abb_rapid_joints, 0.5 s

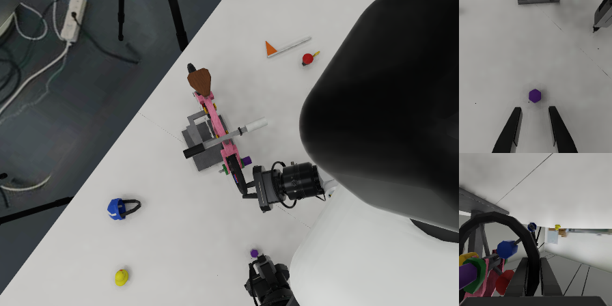R joints 13 -12 46 -94 162 7 -125, 164 62 113, 66 66 -36, -72 69 -5, 17. L joints 19 54 -63 -103 -85 35 -17, 12 209 43, 61 -35 -71, -50 -87 0, 39. Camera 187 109 928, 9 -13 -99, -82 -57 0
T_ROB_R: MoveAbsJ [13.2,-11.6,46.1,-93.9,161.8,6.5,-125.2], vmax, fine, tool0;
T_ROB_R: g_MoveTo 17.1;
T_ROB_L: MoveAbsJ [18.5,53.8,-63.3,-103.4,-84.8,34.8,-16.6], vmax, fine, tool0;
T_ROB_L: g_MoveTo 39.0;

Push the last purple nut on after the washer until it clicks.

T_ROB_R: g_MoveTo 0.0;
T_ROB_L: MoveAbsJ [13.1,50.7,-63.1,-98.9,-81.7,30.3,-13.6], vmax, fine, tool0;
T_ROB_L: g_MoveTo 39.5;
